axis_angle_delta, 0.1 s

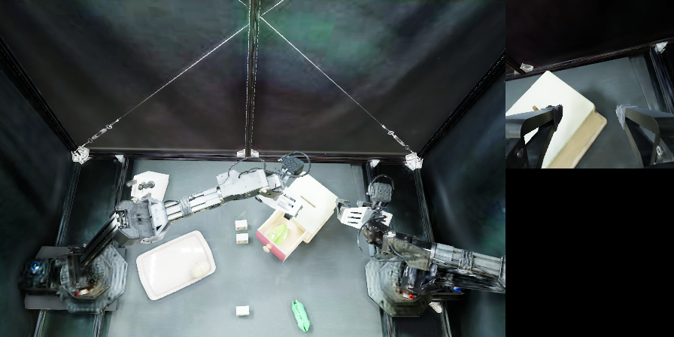R 204 -301 166, 74 21 -63, 0 -95 -31, 63. L 169 -95 204, 8 -33 -94, 60 77 -22, 62. Camera -224 14 1255, 44 -2 -90, 1 -100 3

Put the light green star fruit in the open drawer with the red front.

right position: 0.0 0.0 0.0
left position: 0.1 0.1 2.9; rotation: -0.97 -0.21 -0.16 3.2; gripper: 6.2
